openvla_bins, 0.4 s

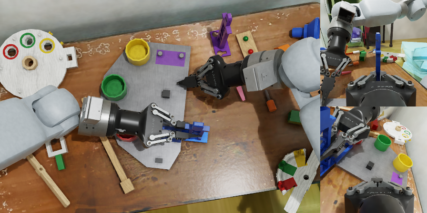R 46 -54 878, -75 8 66, -24 -96 -16, 0. L 79 56 809, 97 16 20, -11 97 -23, 10. Camera 864, -2 -23 -97

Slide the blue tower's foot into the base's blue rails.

128 128 128 128 128 128 0 124 128 128 129 123 129 0
